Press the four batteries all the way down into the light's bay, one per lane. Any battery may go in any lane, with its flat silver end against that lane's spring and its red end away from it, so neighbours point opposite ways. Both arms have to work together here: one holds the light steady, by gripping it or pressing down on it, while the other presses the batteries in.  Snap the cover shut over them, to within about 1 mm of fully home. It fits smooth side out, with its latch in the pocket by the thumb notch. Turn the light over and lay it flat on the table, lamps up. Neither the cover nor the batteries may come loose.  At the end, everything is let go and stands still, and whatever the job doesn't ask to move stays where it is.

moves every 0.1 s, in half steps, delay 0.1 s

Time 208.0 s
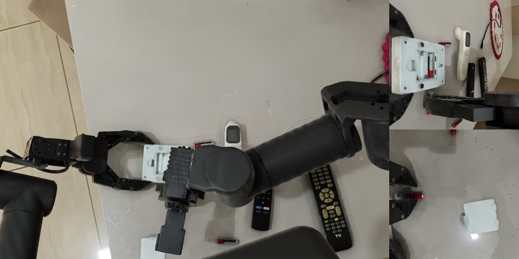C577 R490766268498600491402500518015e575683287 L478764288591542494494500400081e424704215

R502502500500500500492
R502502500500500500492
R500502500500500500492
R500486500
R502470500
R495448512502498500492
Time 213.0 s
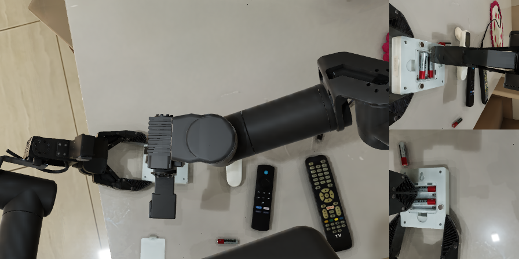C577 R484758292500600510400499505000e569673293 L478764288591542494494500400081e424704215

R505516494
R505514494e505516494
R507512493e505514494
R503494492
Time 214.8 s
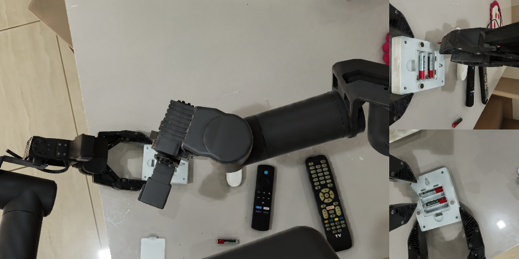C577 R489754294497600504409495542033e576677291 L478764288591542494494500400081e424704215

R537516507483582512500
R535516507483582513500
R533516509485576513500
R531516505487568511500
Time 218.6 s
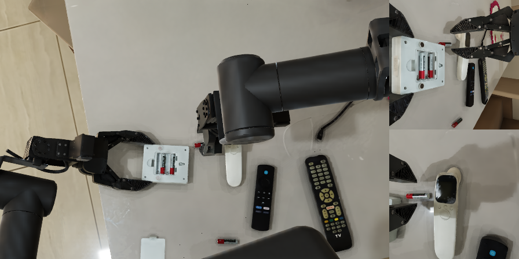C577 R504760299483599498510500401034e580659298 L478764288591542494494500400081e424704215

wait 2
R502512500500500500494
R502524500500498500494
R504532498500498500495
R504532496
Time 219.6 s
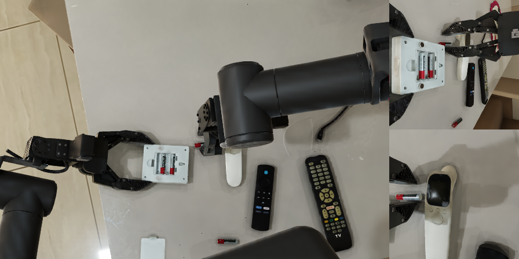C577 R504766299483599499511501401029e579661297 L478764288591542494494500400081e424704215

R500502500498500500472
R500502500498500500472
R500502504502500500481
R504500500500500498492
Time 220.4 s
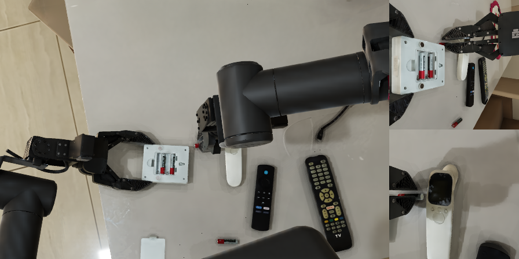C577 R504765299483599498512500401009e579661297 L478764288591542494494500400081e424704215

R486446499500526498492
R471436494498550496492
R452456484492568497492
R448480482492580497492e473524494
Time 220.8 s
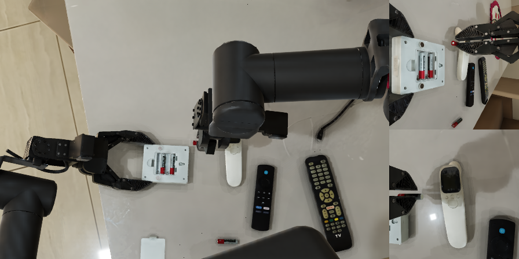C577 R502755298486599501488500401010e577663297 L478764288591542494494500400081e424704215

R452492478492590495492e483518493
R460494481491594489492
R464496479489590489492
R460496475491584493492
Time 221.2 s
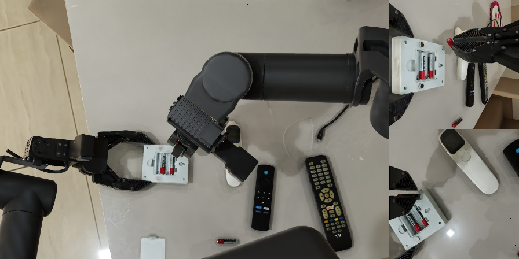C577 R492752295492600504432497427010e574668295 L478764288591542494494500400081e424704215

R455494470492580495492
R453492468492580497492
R455496470492574497492
R457500472492566497492
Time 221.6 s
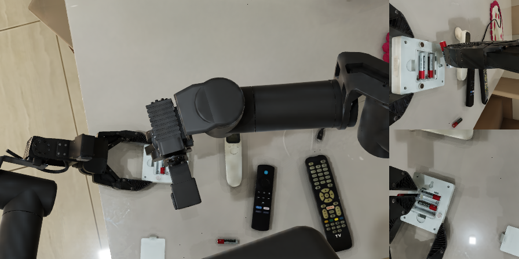C577 R484751291499600502402500479009e571677291 L478764288591542494494500400081e424704215

R470516480496540500492
R483528487498518502492e486500499
R498522496498506500492e495488506
R500504504
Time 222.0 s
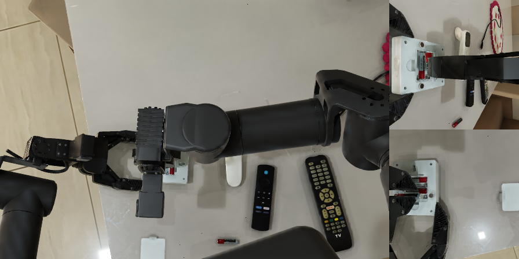C577 R480755288500600499400500505009e567682288 L478764288591542494494500400081e424704215

R498498504
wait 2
R496506502
R496512502498500500492
R498514502
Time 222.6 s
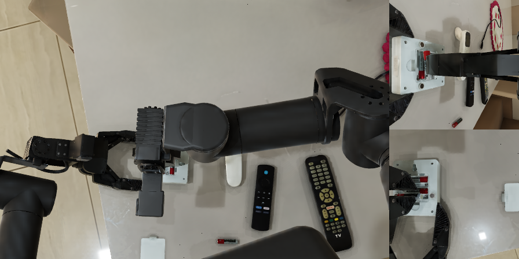C577 R479756288500600499400500505009e566681288 L478764288591542494494500400081e424704215

R500514500
R500512498e499488506
R500510498e497486508
R500502504
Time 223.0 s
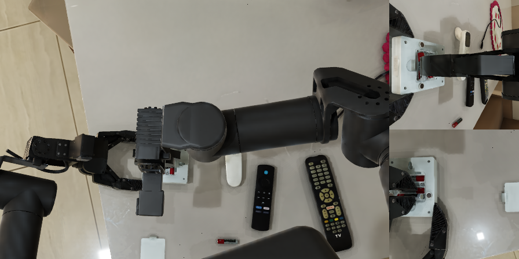C577 R479759288500600498400501505009e566681288 L478764288591542494494500400081e424704215

hold
hold
hold
R498498500500500502514
R498498500500500502508
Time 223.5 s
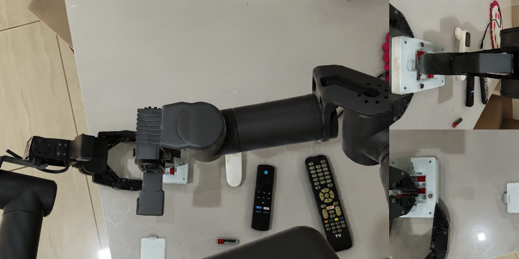C577 R479759288501600498400501505010e566680289 L478764288591542494494500400081e424704215

R500500500500500500505
hold
R500490502
R500480502
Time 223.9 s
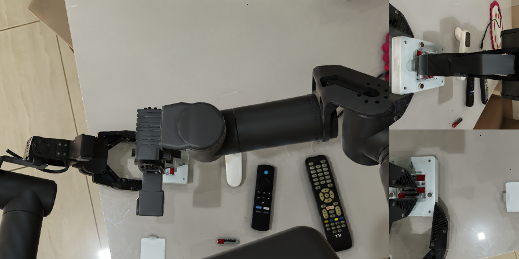C577 R479759288500600498400500505016e566680289 L478764288591542494494500400081e424704215

R500482502e501482510
R500492502e501486508
hold
hold
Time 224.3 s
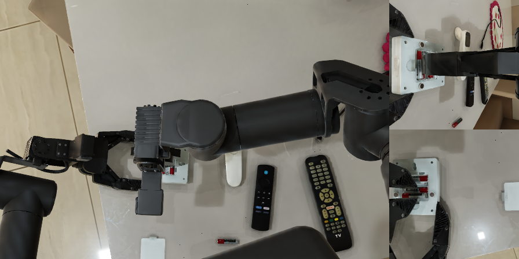C577 R479756288500600498400500505016e566678290 L478764288591542494494500400081e424704215

hold
hold
R505502494500500500484
R509502489500500500484
R513502485500500500491
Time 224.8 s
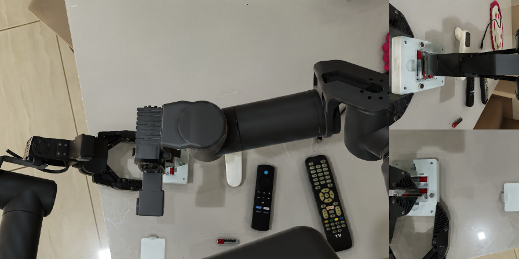C577 R479756288500600499400500505005e566678290 L478764288591542494494500400081e424704215

R513502483
R509508491
R504514500e498494504
R502514504e496492504
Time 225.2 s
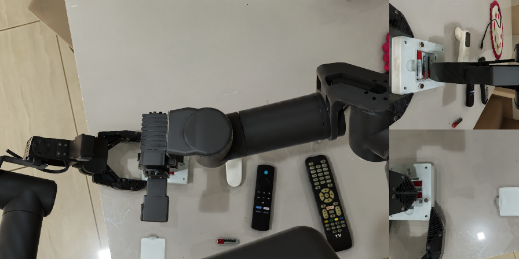C577 R481757286500600498400500505000e568678290 L478764288591542494494500400081e424704215

R503510506
R500510504
R502512502
R504514500
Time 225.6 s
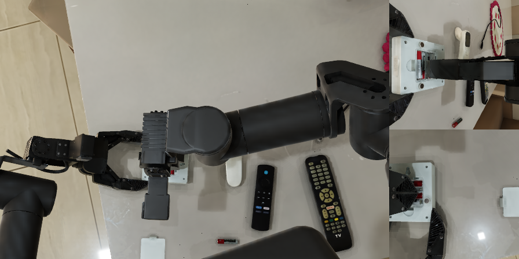C577 R481759287500600499400500505000e568678291 L478764288591542494494500400081e424704215

R506516497
R506512497
R504506496
R502490496
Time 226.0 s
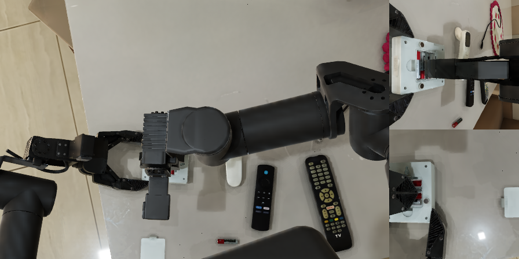C577 R481760287500600499400500505000e568678290 L478764288591542494494500400081e424704215

R502474498
R498462500
R496456504
R498474502
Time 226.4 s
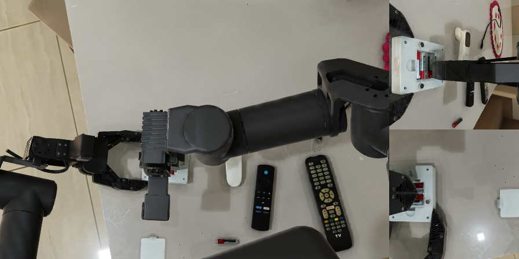C577 R482755286500600498400501505000e568677291 L478764288591542494494500400081e424704215

R498490502
hold
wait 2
R505494494500492500534
R513488485500484500534
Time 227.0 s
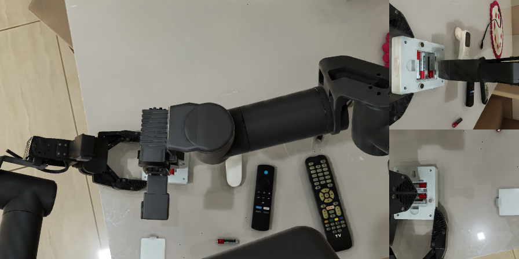C577 R482752286500600499400500504003e569675292 L478764288591542494494500400081e424704215

R533492463502458502528
R551500441504434504511
R564506430504422504500
R570506426504418502500
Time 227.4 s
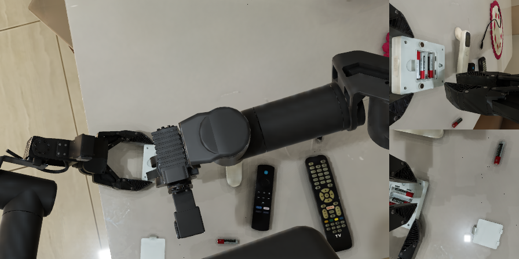C577 R489751277498600500405498469033e574672293 L478764288591542494494500400081e424704215

R572508424504416502500
R570508422504414504500
R572506424504414504500
R572506422504414504500
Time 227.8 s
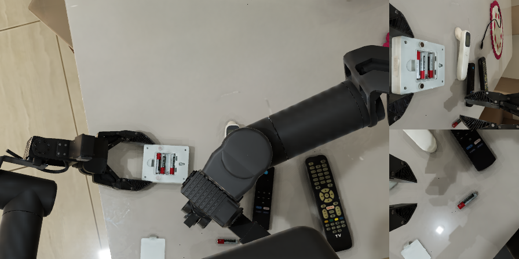C577 R502753261495600501441498419034e579667295 L478764288591542494494500400081e424704215

R566514426504420502500
R560522429504426502500
R536532455502456502500
R518538478500484500500
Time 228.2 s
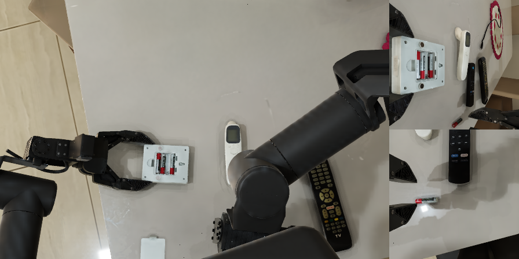C577 R514756247491600501491500400034e577666296 L478764288591542494494500400081e424704215

R507526491
R503510494
R502502496
hold
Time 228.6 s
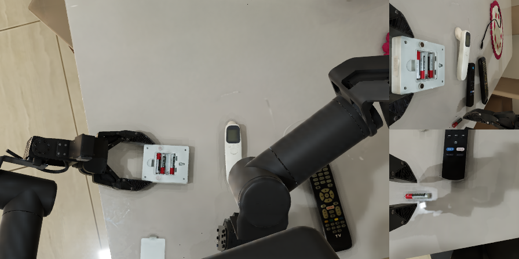C577 R516760246491600501495501400034e577668295 L478764288591542494494500400081e424704215

hold
R502514498498498498494
R502524500498498498494
R502530502500498500495
R504530500
R504518498
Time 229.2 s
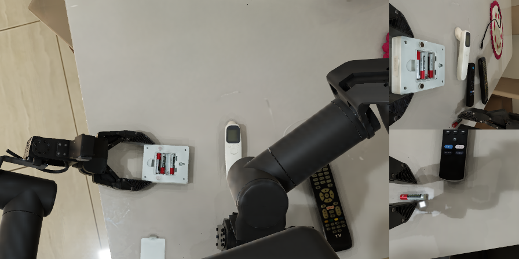C577 R516764246491600500497500400029e577670294 L478764288591542494494500400081e424704215

R502506498
hold
hold
R500500500500500498472
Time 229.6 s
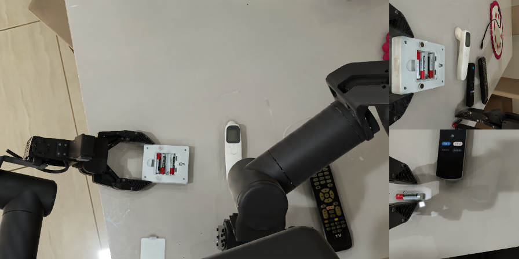C577 R516766246492600500497500400029e577671294 L478764288591542494494500400081e424704215

R500500500500500498472
R500500502500500500481
R502502502500500500492
R500502502500500500492
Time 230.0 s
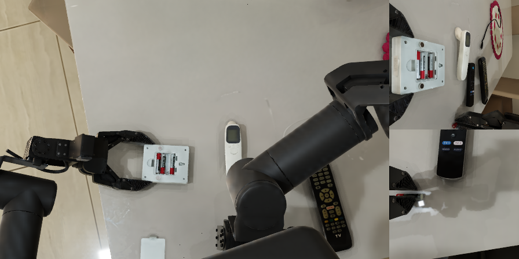C577 R516766245492600500497500400009e576671294 L478764288591542494494500400081e424704215

R500502502500500500492
R500486502
R500470502
R484448521500520498492
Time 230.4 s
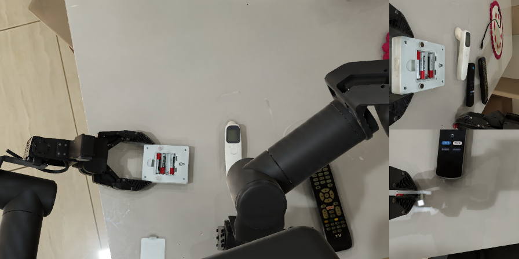C577 R516764245493600499497499400009e577670294 L478764288591542494494500400081e424704215

R468436543498542498492
R450456569498562498492
R443480581497574494492
R443490583496580494492
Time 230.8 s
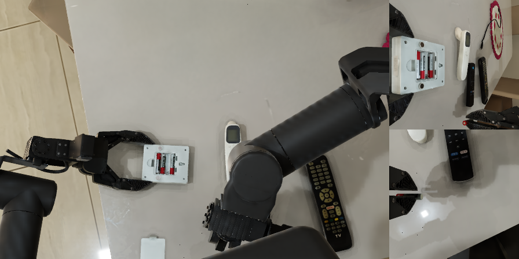C577 R510755254495600499464497407009e579666296 L478764288591542494494500400081e424704215

R443490579494580495492
R444490577494580495492
R442488577494578495492
R442488573494578495492
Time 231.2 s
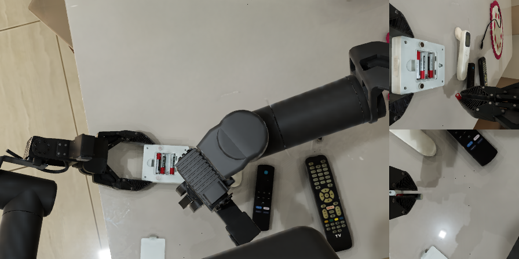C577 R498753270498600496418497443009e579668295 L478764288591542494494500400081e424704215

R440488575494578495492e475530488
R445496565494570495492e469530489
R450504554494564497492
R471516531496538498492
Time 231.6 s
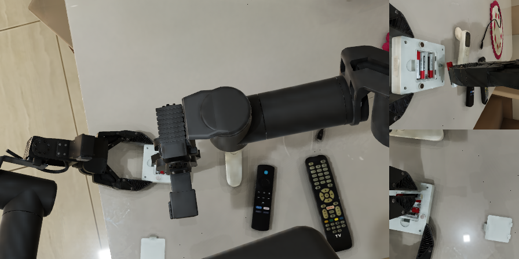C577 R487752285500600493400499493009e575672293 L478764288591542494494500400081e424704215

R487526511496514498492
R496520500
R500506498
hold
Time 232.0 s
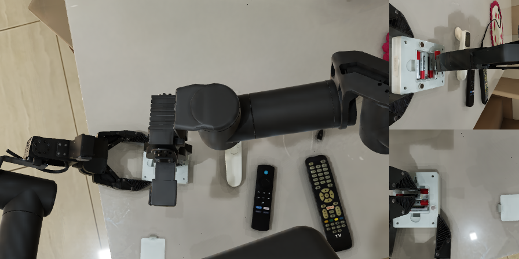C577 R485755288500600491400500505009e571675292 L478764288591542494494500400081e424704215

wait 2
R498506498
R498512496
R500516496
R500514498
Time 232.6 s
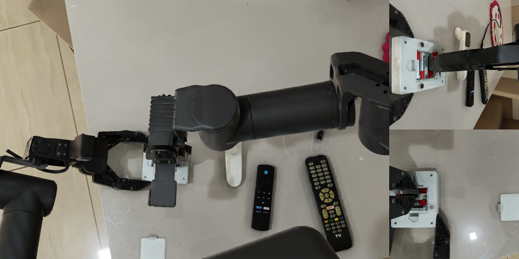C577 R484757288500600491400500505009e571675292 L478764288591542494494500400081e424704215

R500510500
R500508498
R500506498
hold
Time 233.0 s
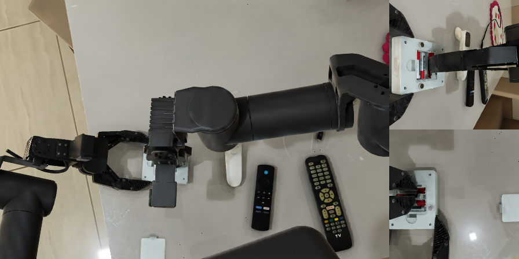C577 R485759288500600491400500506009e571676292 L478764288591542494494500400081e424704215

hold
hold
R500500500500500500514
R500500500500500500508
R500500500500500500505
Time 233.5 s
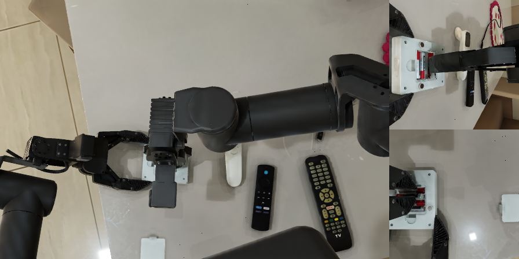C577 R485759288500600491400500505013e571676291 L478764288591542494494500400081e424704215

hold
R500490500
R500480500
R500482502
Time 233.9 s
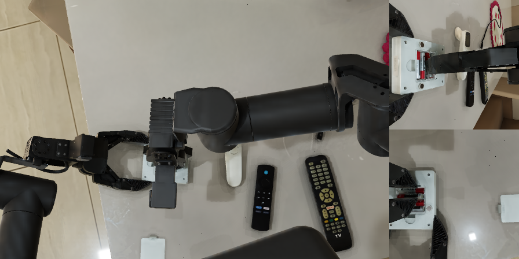C577 R484758287500600490400500505016e571676292 L478764288591542494494500400081e424704215

R501492506
R500498504
hold
R500498502
R502498502
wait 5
R495498492500500500484
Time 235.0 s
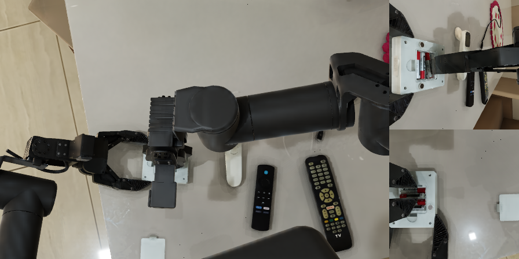C577 R484757287500600491400500505016e571675292 L478764288591542494494500400081e424704215

R490500483500500500484
R488500477500498500491
R488502473
R493508485
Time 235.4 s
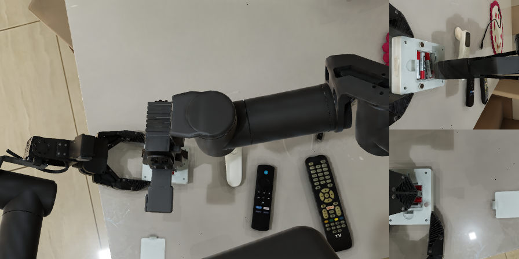C577 R483756285500600491400500506000e570676292 L478764288591542494494500400081e424704215

R497514494
R500516500
R500514498
R500512498
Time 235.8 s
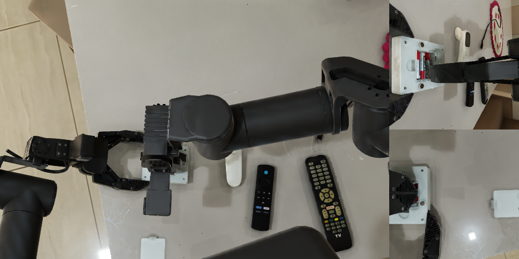C577 R482758284500600491400500505000e569677291 L478764288591542494494500400081e424704215

R498512500
R502516498
R504518496
R506514496
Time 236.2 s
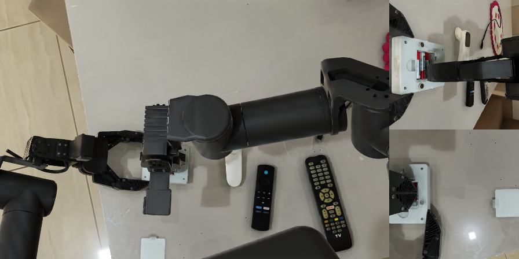C577 R482759285499600491400500505000e568677291 L478764288591542494494500400081e424704215

R504508496
R504494496
R504482496
R500456498
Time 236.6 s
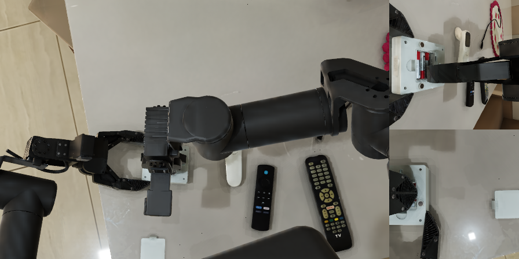C577 R483758284500600490400501505000e569676291 L478764288591542494494500400081e424704215

R496434502
R494442504
R494460504
R498482502
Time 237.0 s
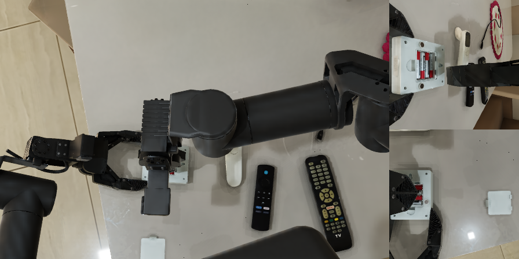C577 R482749284500600490400501505000e569674293 L478764288591542494494500400081e424704215

R498494500e503488506
hold
hold
hold
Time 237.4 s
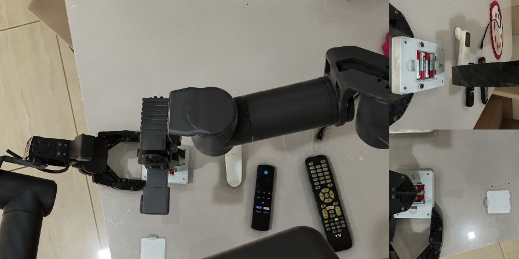C577 R482747284500600491400500505000e569672294 L478764288591542494494500400081e424704215

hold
L500498500500500500520
L500498500500500500520
L484488501500500500518
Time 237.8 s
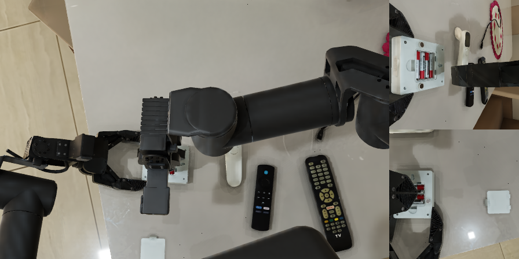C577 R482747284500600491400500505000e569672294 L479764288591542494494500400087e424704214

L470478501500500500509
L446462481509504511500
L430450462518510523500
L445466418532524541500
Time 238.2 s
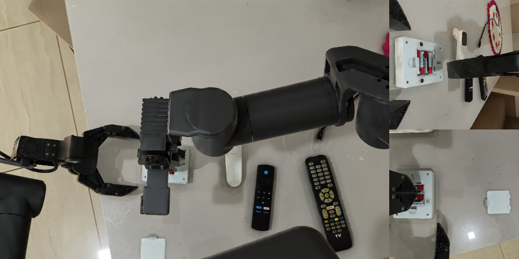C577 R482747284500600491400500505000e569672294 L472758286589546494491504400101e418700210

L468486388543536557500e409414399
L494494386547550552500e427418422
L506494403546558544500
L518494430547560538500
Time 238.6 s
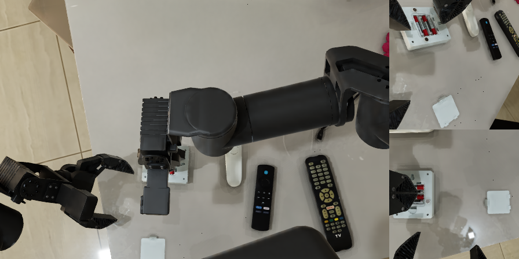C577 R482747284500600491400500505000e569672294 L466755267564577493459526412101e403687194

L521492446547562536500
L526490456547562532500
L528490457547562532500
L531490459544560540500
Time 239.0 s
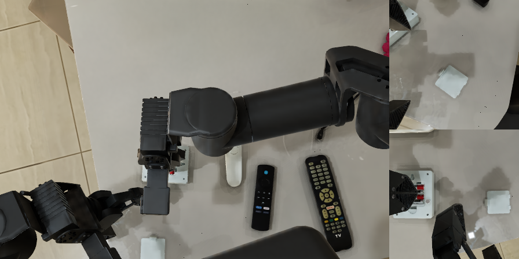C577 R482747284500600491400500505000e569672294 L469754258539592501419534452101e400681191

L533490461542558547500
L540496471538550545500
L542502474532542545500
L533518483518526527500
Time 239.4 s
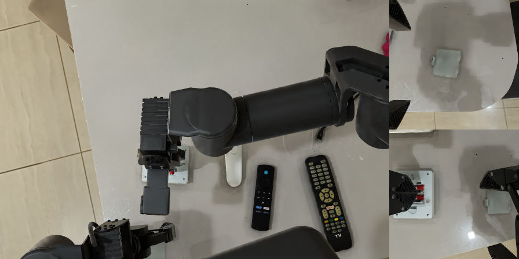C577 R482747284500600491400500505000e569672294 L473754252506598520400508494101e403685190

L527532488506512505500
L504526496
L505510492
hold
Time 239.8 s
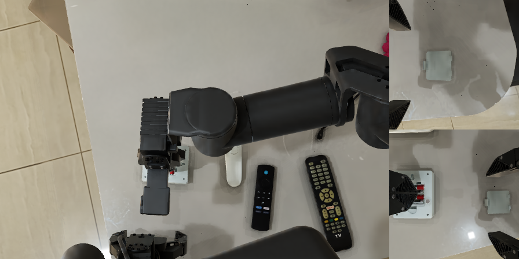C577 R482747284500600491400500505000e569672294 L476759250501597526400500503101e408691189

hold
L500512500500500500460
L500524500500500500460
L500532496498500500460
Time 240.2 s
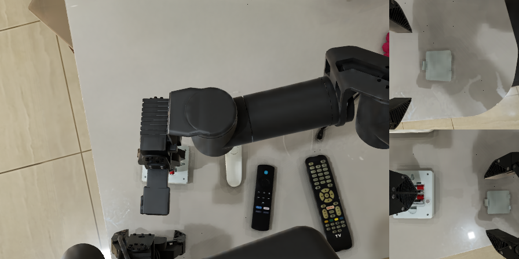C577 R482747284500600491400500505000e569672294 L476760250501597526400500503087e408692189

L500532496498500500460
L500520496498500500470
L502506496500500500481
L502500498500500498492
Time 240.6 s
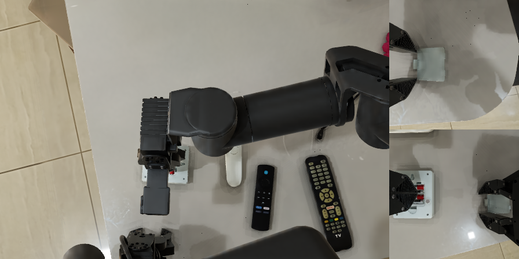C577 R482747284500600491400500505000e569672294 L476765250500597526400499503036e409692189

hold
hold
hold
hold
